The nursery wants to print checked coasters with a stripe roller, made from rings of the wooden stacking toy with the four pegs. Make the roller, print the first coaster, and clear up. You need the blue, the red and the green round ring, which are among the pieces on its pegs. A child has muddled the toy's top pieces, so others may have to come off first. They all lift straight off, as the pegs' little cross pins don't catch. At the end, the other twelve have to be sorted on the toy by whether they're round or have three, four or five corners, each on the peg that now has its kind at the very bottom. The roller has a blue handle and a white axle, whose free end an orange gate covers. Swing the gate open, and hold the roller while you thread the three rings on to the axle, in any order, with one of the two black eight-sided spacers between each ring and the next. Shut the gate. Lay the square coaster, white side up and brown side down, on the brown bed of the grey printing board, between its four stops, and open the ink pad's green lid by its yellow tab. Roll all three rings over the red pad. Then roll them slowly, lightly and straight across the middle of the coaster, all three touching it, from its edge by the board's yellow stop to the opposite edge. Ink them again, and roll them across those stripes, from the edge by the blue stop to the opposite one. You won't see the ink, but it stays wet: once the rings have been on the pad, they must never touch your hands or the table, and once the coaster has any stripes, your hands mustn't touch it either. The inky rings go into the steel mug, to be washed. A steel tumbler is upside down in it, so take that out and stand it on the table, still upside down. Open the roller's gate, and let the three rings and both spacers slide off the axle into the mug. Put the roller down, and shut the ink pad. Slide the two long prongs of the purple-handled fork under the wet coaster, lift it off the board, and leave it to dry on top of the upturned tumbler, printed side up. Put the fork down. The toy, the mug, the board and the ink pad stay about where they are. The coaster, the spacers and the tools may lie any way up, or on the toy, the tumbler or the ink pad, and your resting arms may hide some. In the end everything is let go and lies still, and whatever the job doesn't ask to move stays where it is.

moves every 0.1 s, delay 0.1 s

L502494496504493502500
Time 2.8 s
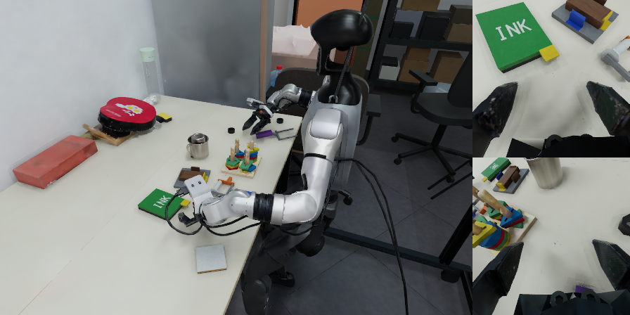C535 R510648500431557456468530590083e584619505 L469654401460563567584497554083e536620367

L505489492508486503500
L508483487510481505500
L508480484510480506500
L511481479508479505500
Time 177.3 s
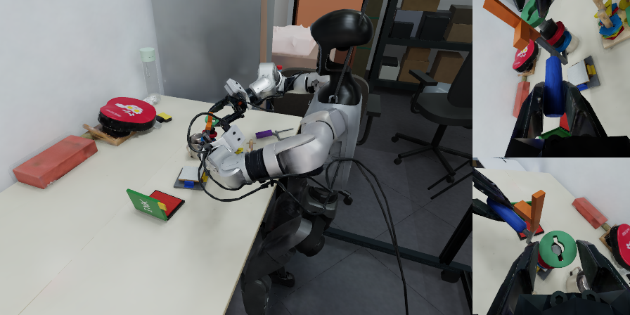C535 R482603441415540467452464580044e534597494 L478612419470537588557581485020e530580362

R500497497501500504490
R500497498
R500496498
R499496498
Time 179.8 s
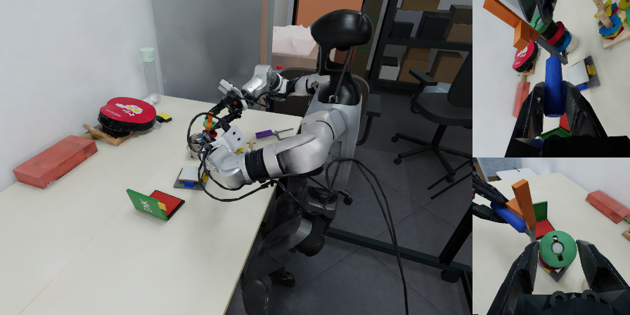C535 R479607441424543452443490582044e538601497 L478612419470537588557581485020e530580362

R500502500494499496490
hold
hold
hold
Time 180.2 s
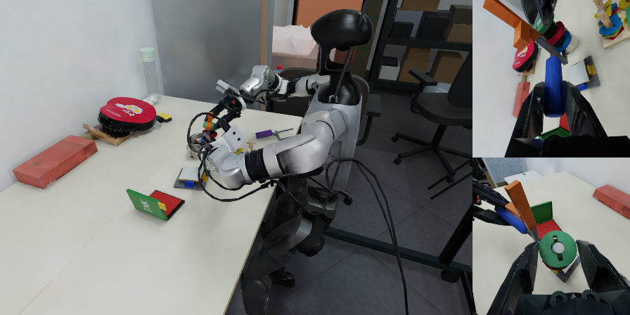C535 R479607441425544450442495582044e538602498 L478612419470537588557581485020e530580362

hold
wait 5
R500501500
hold
R500501500500500500514
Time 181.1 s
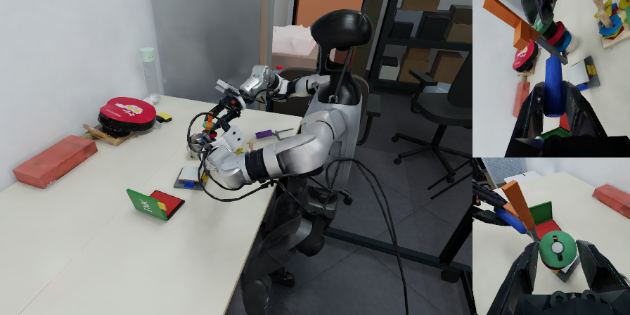C535 R479607442425543450443496582044e539602498 L478612419470537588557581485020e530580362

R500501500500500500509
R500500500500500500505
hold
hold
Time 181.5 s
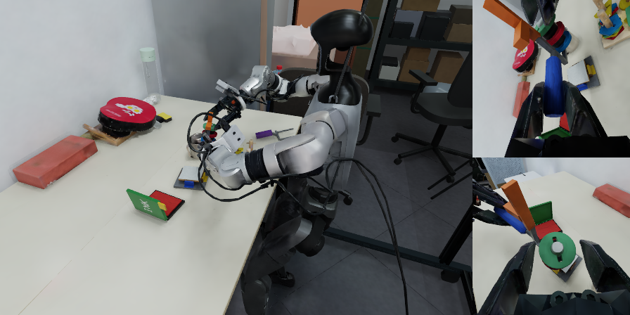C535 R479607442425543449443497582053e539602499 L478612419470537588557581485020e530580362

hold
R505489507501500503500
R512479514501501507500
R519479515502501514500
R523485513502500519500
R519488502503501523460
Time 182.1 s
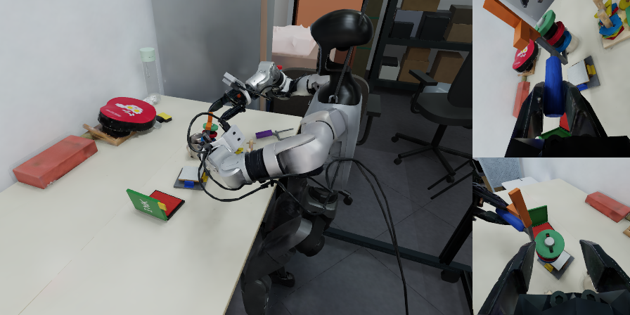C535 R484603447421537451445490583053e542602502 L478612419470537588557581485020e530580362

R513484493503501525460
R507485476503501525468
R503489469503502523486
R501494474502501516500
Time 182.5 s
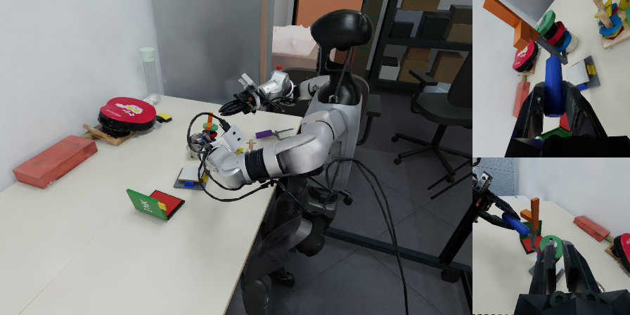C535 R488598441412512454452472583003e546609501 L478612419470537588557581485020e530580362

R499497480502502511500
R498497481501501509500
R498498480501501508500
R497500486501502506500
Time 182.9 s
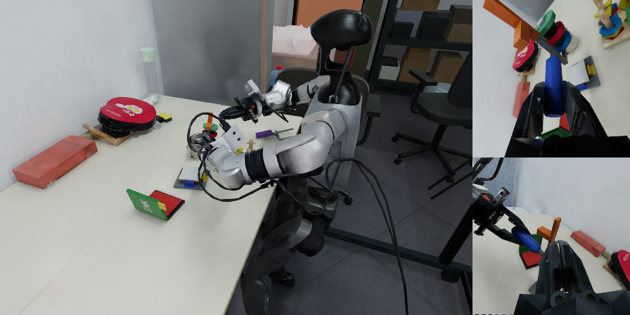C535 R488597435411504455456466583001e543612496 L478612419470537588557581485020e530580362

R498499487501501505500
R498499489501501504500
R499499490501501504500
R499499491500500504500
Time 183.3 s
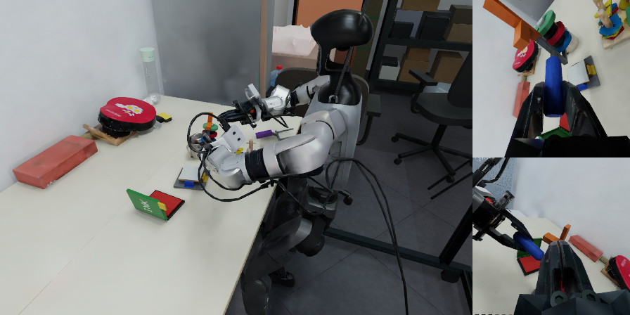C535 R487597430410499456460462583001e540613492 L478612419470537588557581485020e530580362

R499499491500500504500
R499498490500500503500
R500498492
R500499497
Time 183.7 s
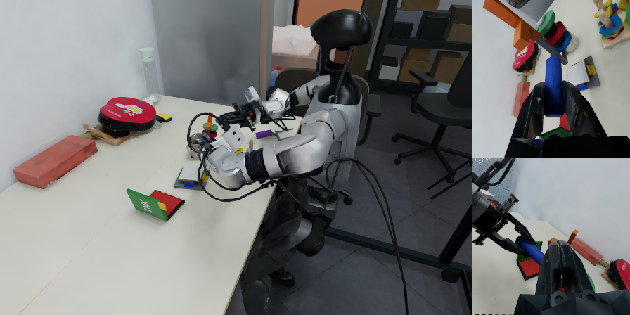C535 R486597428410497456461461583001e539613490 L478612419470537588557581485020e530580362

hold
hold
R501500498
R501500498
hold
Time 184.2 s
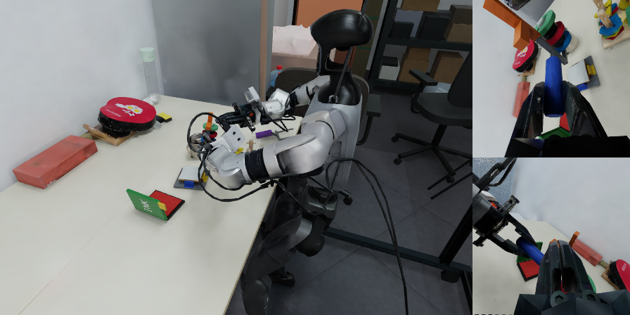C535 R486597428410496456461461583001e539613490 L478612419470537588557581485020e530580362

hold
hold
R492499495
R483498491500500501500
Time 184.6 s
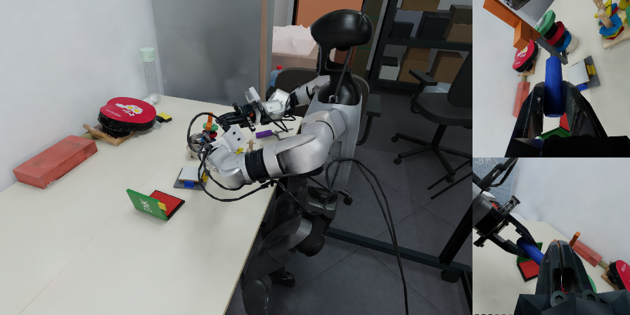C535 R486597427410496456461461583001e538613489 L478612419470537588557581485020e530580362

R482497495
R486497503
R494496511
R498493516
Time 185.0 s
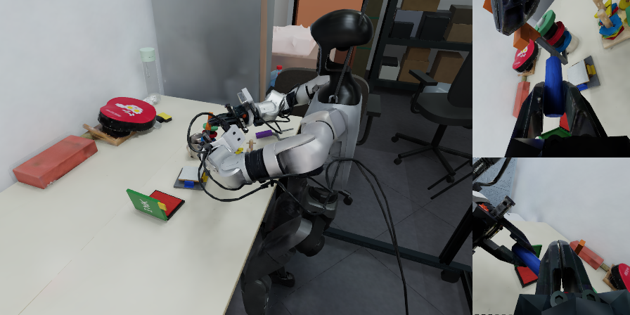C535 R481597426410496456461460583001e537612488 L478612419469537588557581485020e530580362

R501493519
R502497519
R502502518
R502504517
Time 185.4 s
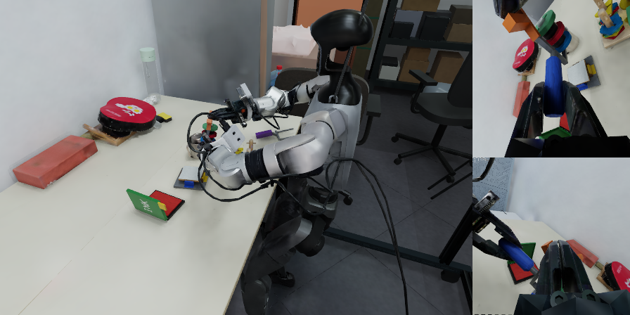C535 R481596434410496457462460583001e541611494 L477612419469537587557581485020e530580362

R501506515
R500508513
R500509509
R499512507
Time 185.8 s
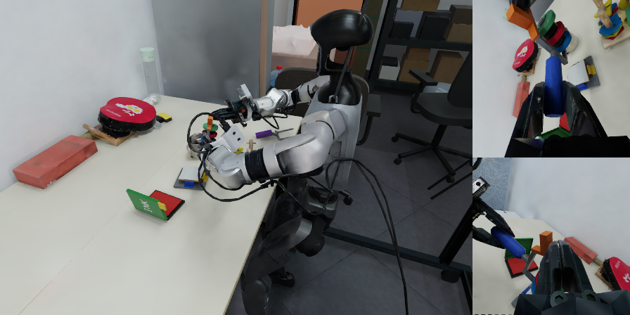C535 R481599438410495456462461584001e545612498 L478612419470537588557581485020e530580362

R498512505
R498512505
R504507506
R509502507
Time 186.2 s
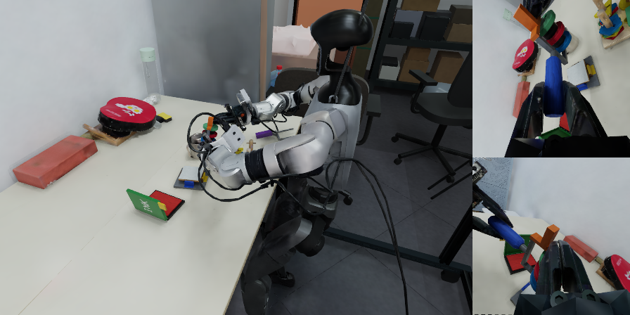C535 R481604440410495457462461584001e548614499 L478612419470538588557581485020e530580362

R512499505
R509498502
R508498502
R508498503
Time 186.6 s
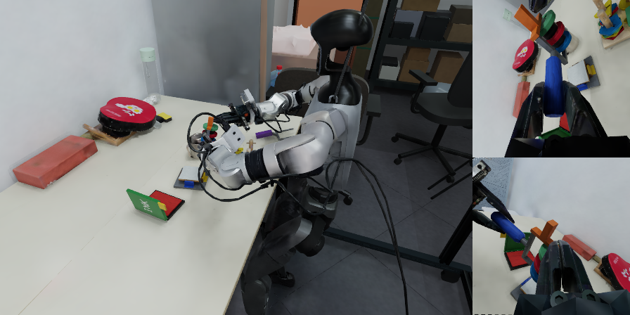C535 R483604441410495456462460583001e550614501 L478612419470537588557581485020e530580362

R509497504
R508497503
R508497503
R506498503
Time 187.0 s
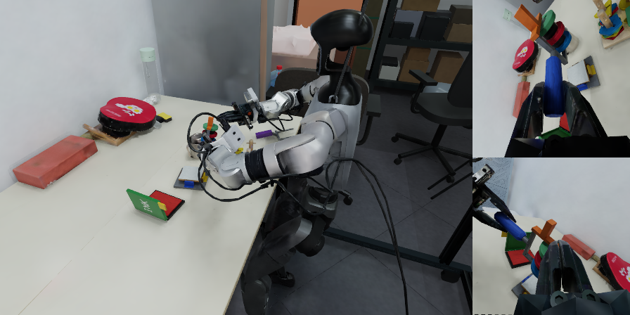C535 R486603443410495456462460583001e552614502 L478612419470537588557581485020e530580362

R504499502e505503501
R502499501
hold
R501498500
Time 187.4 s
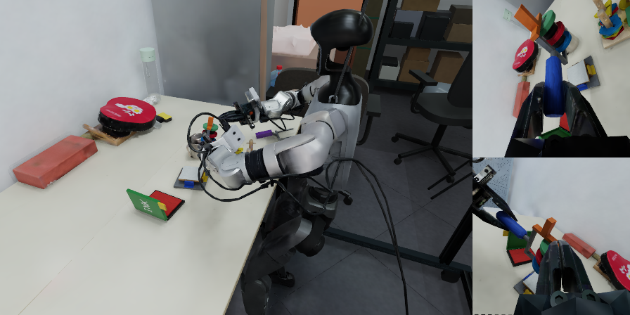C535 R487603443410495457462461584001e553614503 L478612419470537588557581485020e530580362

hold
hold
hold
hold
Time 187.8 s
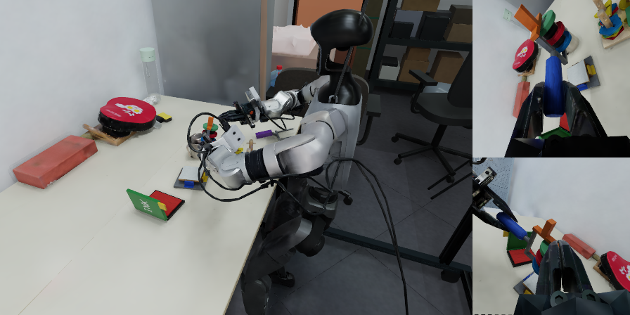C535 R487603443410495456461461583001e553614503 L478612419470537588557581485020e530579362

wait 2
L497498500493500503490
L493495500485500506490
L488495499480500508490
L485496499479500508490
L480499497478500508490
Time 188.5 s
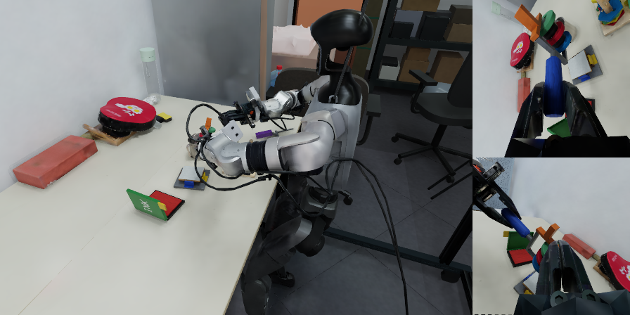C535 R487603443410495456461461583001e553614503 L474611419466551579551580470020e530579363

L476500497478500509490
L472502495478499509490
L468503493478498510490
L466504493478498510490
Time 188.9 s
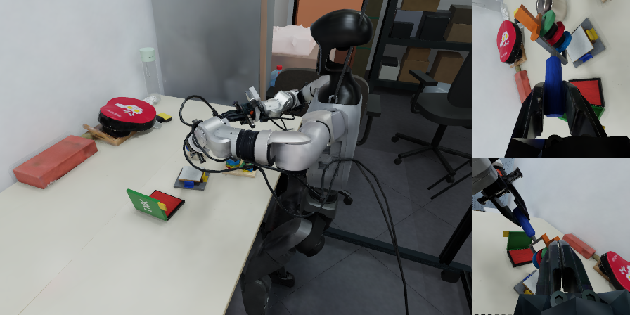C535 R487603443410495456461461583001e553614503 L466612419462566564543574448020e524580366

L464504493478498510490
L463504491479498510490
L463505491479498510490
L464506491478498510490
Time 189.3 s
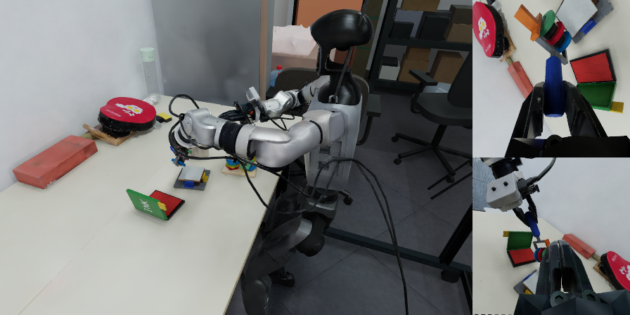C535 R487603443410495456461461583001e553614503 L457615419456575549536565433020e517581371

L466507491478498510490
L468509490478498510490
L470509489478498510490
L473509491477498510490
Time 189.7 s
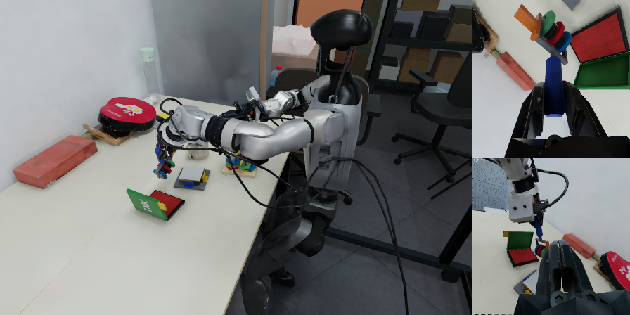C535 R487603443410495456461461583001e553614503 L446620418448580530530549418020e510583379

L476508491478498511490
L482503492485498508490
L485501493485498509490
L487502495484499509490
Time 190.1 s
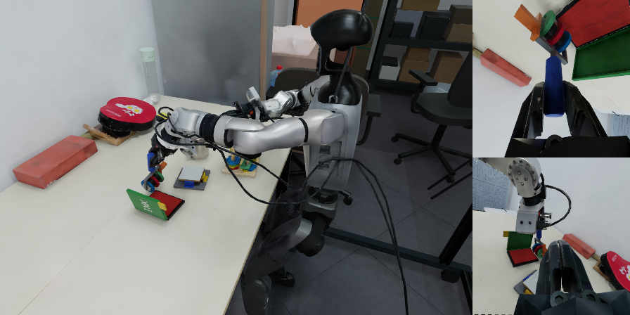C535 R487603443410495456461461583001e553614503 L439625416441580511527532409020e506584385

L490500496486499508490
L496499496491500505490e499506500
L501499496495500503490e502505495
L502497497498500503490
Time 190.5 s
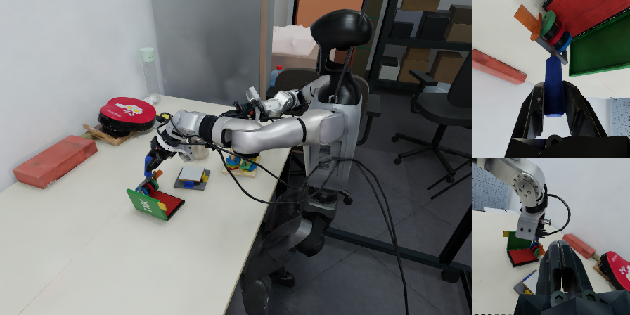C535 R487603443410495456461461583001e553614503 L438628414438579501526522406020e506585386

L502495499499500504490
L503498498499500504490
L503498497498500503490
L501496499499500503490
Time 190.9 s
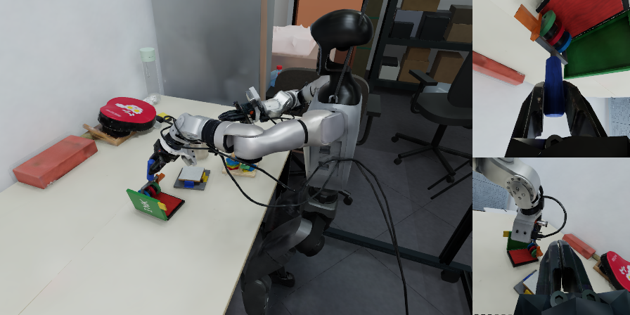C535 R487603443410495456461461583001e553614503 L440629413437578501526522406020e507587384

L498495500
L497495499
L497494499
L497494500
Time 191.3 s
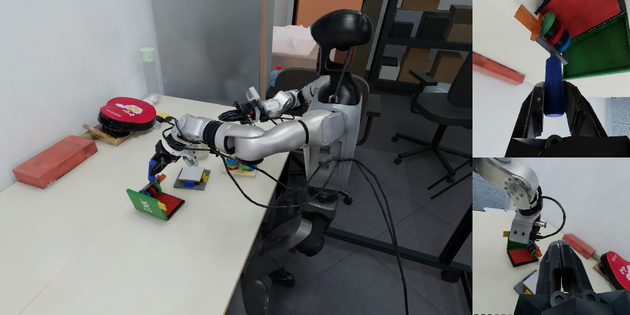C535 R487603443410495456461461583001e553614503 L441629413437578501526522406020e507587383

L497494499
L497495499
L498496500
L499497501
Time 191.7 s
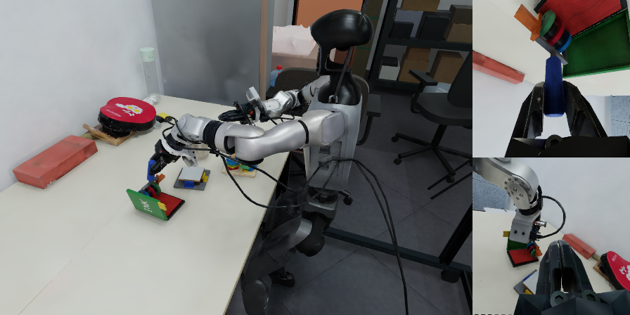C535 R487603443410495456461461583001e553614503 L440629413436577500526521406020e507587383

L499497501
L499498501
hold
hold
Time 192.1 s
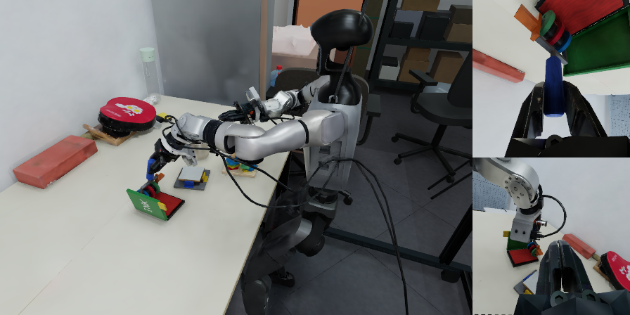C535 R487603443410495456461461583001e553614503 L440628413435576500525521406020e507586383

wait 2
L503503500
L505507499500499500490
L510506496
L514505492
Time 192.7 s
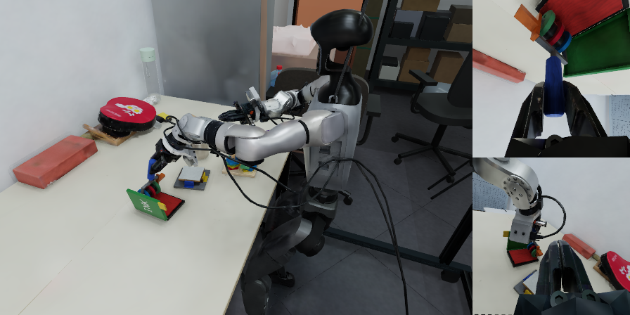C535 R487603443410495456461461583001e553614503 L441629413435576500525522406020e508587382

L517502490
L518503493
L518503494
L518503493
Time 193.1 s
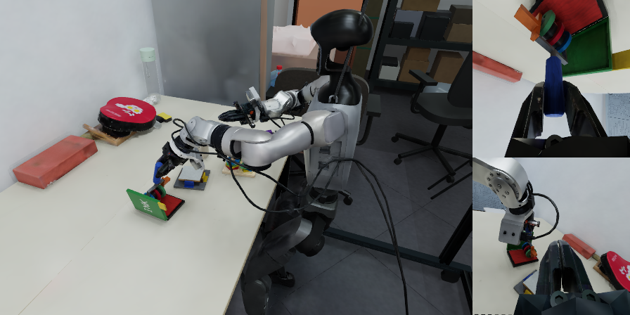C535 R487603443410495456461461583001e553614503 L446629410434575499526521406020e511586377

L518503492
L518503493
L518504493
L519504492
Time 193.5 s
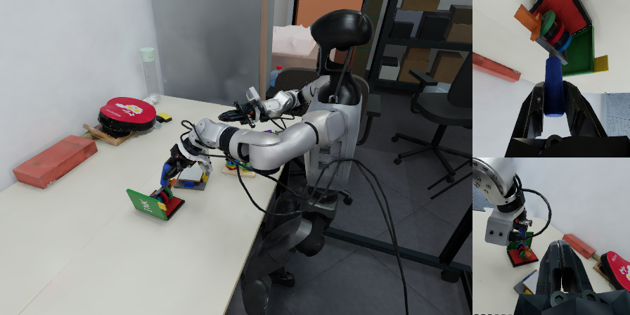C535 R487603443410495456461461583001e553614503 L452629407434575499526521406020e515585372

L519504492
L519503492
L508498497
L497493502
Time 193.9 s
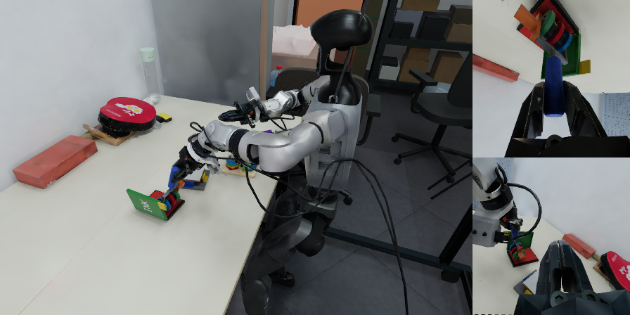C535 R487603443410495456461461583001e553614503 L457628404434575499525522406020e518584369

L481496510
L470499511
L465502511
L465503507499497499490
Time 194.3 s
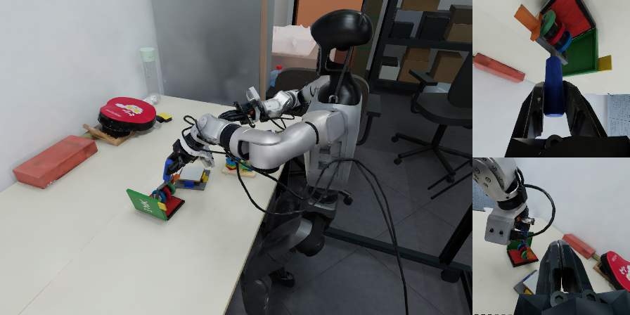C535 R487603443410495456461461583001e553614503 L451626411435576502524523405020e513585374

L466506506498497500490
L479511499498498499490
L492513493
L505509488
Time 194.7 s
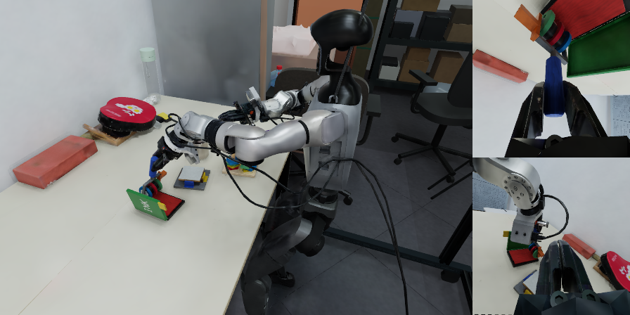C535 R487603443410495456461461583001e553614503 L441628414435576501524522406020e508587381

L513507489
L517505489
L518504493
L518503493
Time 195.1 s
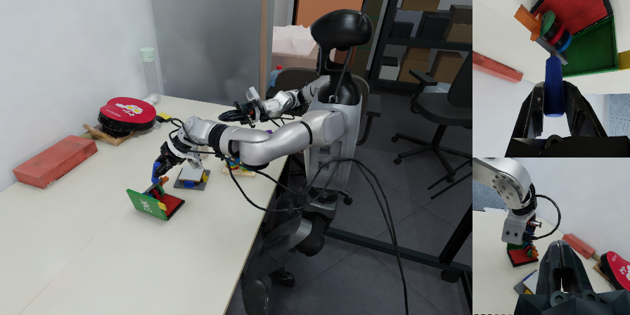C535 R487603443410495456461461583001e553614503 L445629410435576499525521406020e510587378

L518503493
L518503493
L518503493
L518503492
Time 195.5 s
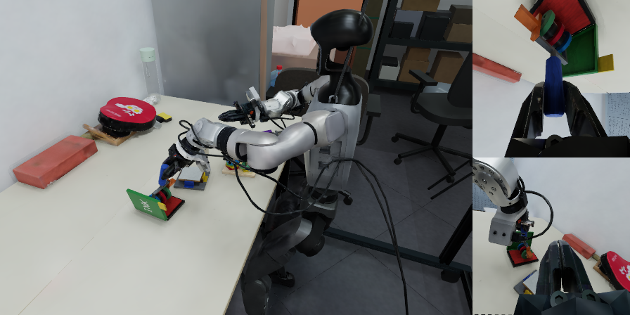C535 R487603443410495456461461583001e553614503 L450629408434575499525521405020e514585373

L519504492
L519504493
L519504492
L514498494
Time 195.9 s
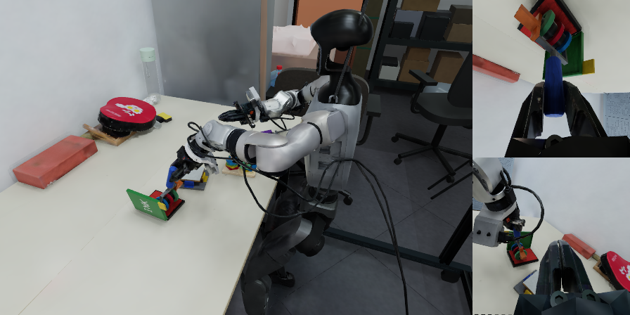C535 R487603443410495456461461583001e553614503 L457629404434575499525521405020e518584369

L510493496
L506486498
L504481498
L503488498
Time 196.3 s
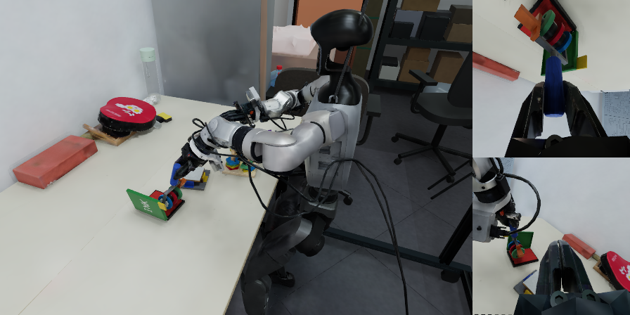C535 R487603443410495456461461583001e553614503 L459624404434575500525521406020e521582367

L503497498
L502503497
L501502497
L501502497
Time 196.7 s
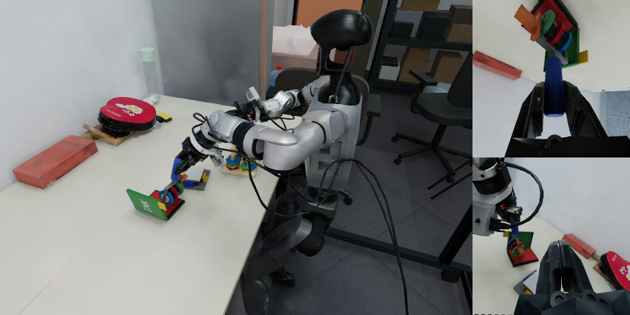C535 R487603443410495456461461583001e553614503 L460622404434575500524521405020e521581367

L501502497
L500502497
L500503498
L500502498
hold
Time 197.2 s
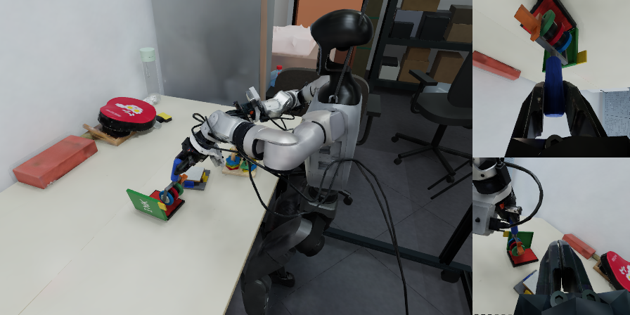C535 R487603443410495456461461583001e553614503 L460622404435576500525521406020e521581367

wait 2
R501504514499499496500
R501509529499499491500
R502509535498498489500
R503507533497497489500 L507493511499495498490
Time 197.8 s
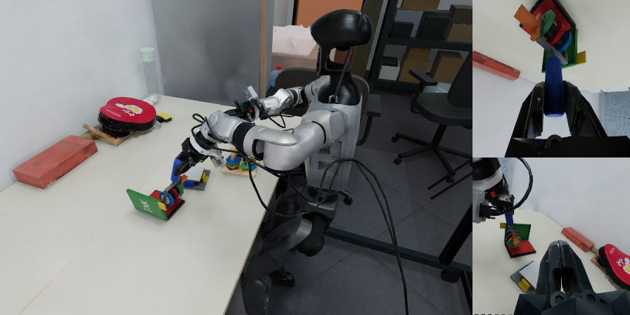C535 R487606452410503456458463583001e559611508 L460622404435576499525521406020e520581368

R503507535497498489500 L513487521499491496490
R501508536497499489500 L516481529499489495490
R501507535497499489500 L518485530499490495490
R500507536497499489500 L520489531499490496490
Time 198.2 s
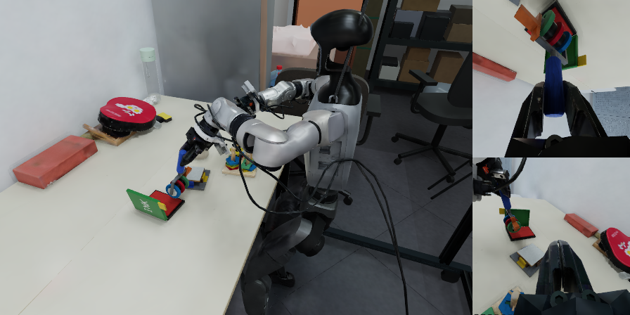C535 R489610463412514455452470583001e567606512 L463618411440579492536517408020e516581372

R500508538497499489500 L521492533499491496490
R500504526498500493500 L513493522500493498490
R500504527498500493500 L514500518499493497490
R500506531498500492500 L518506522497492495490
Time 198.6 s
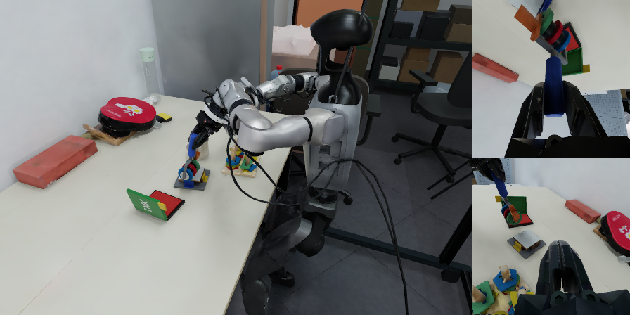C535 R489613474416525452447477582001e572601515 L470615422445582486546516412020e508578384

R500509540498500490500 L521505532497492496490
R500505528498500493500 L515508516497492496490
R499500515498501497500 L510510510498489496490
R499497506 L508509513498490496490e498491529
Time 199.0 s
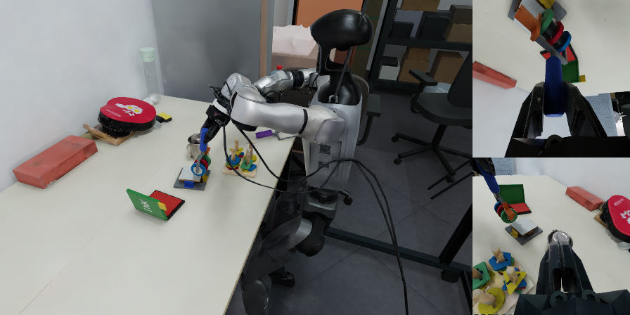C535 R490617484419533452445483582001e574599515 L476617432450584480552511415020e506571396

R498496504 L509508518498491497490
R498496504 L506507511499491498490
R498497504 L504505509499492499490
R499497503 L501502505499495500490
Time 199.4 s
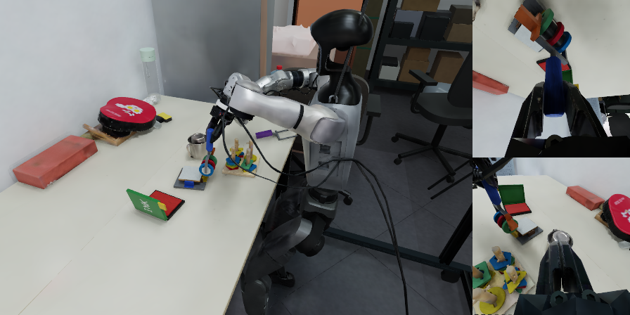C535 R489616484418532452445484582001e574599516 L480620439456586475559507419020e506570404

R499498502 L496501501499497501490
R500498501 L492501500e505490506
L491502501e505489508
L492504499498499501490
